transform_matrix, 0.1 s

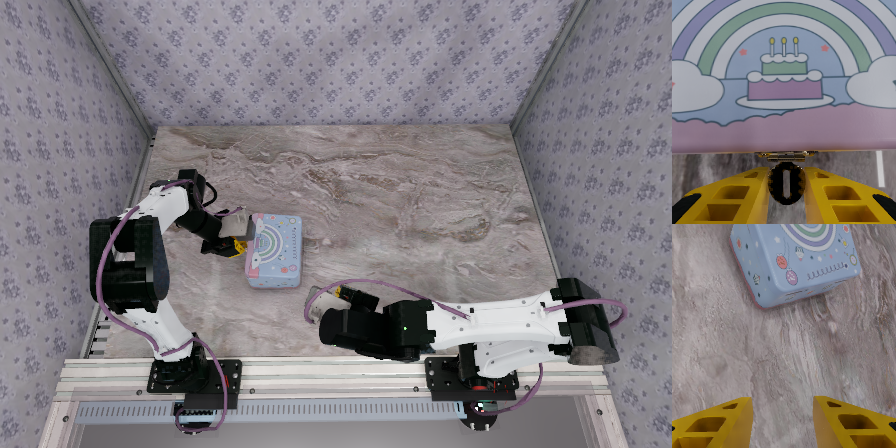R 114 -7 167, 61 41 -68, 79 -38 48, 31. L 296 228 72, -3 -54 -84, -100 3 1, 17. Camera -160 -1 958, 50 -1 -86, -1 -100 0
right matrix: 0.066 0.792 0.607 0.114 0.828 -0.383 0.410 -0.007 0.558 0.475 -0.681 0.167; gripper: 0.031
left matrix: -0.021 -0.999 -0.030 0.296 -0.842 0.034 -0.538 0.228 0.539 0.014 -0.842 0.072; gripper: 0.017

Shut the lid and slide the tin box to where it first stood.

right matrix: 0.066 0.791 0.608 0.114 0.827 -0.384 0.410 -0.007 0.558 0.476 -0.680 0.167; gripper: 0.030
left matrix: -0.037 -0.999 -0.040 0.293 -0.784 0.054 -0.618 0.234 0.620 0.009 -0.785 0.065; gripper: 0.014
